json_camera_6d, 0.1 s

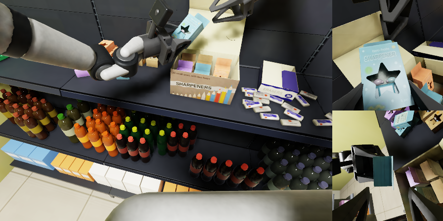R 137 -269 455, -85 40 34, 40 7 92, 50. L 47 -213 470, 84 -39 37, 50 82 -27, 50. Base. Camera 386, 0 -69 -73
{"right": {"position": [0.137, -0.269, 0.455], "rotation": [-0.344, -0.912, 0.222, 0.395, 0.073, 0.916], "gripper": 0.050}, "left": {"position": [0.047, -0.213, 0.470], "rotation": [0.198, -0.416, -0.888, 0.505, 0.820, -0.271], "gripper": 0.050}, "base": [0.000, 0.000, 0.000]}

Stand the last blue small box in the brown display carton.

{"right": {"position": [0.131, -0.272, 0.455], "rotation": [-0.383, -0.897, 0.222, 0.388, 0.062, 0.920], "gripper": 0.051}, "left": {"position": [0.046, -0.213, 0.470], "rotation": [0.199, -0.416, -0.887, 0.505, 0.819, -0.271], "gripper": 0.047}, "base": [0.000, 0.000, 0.000]}
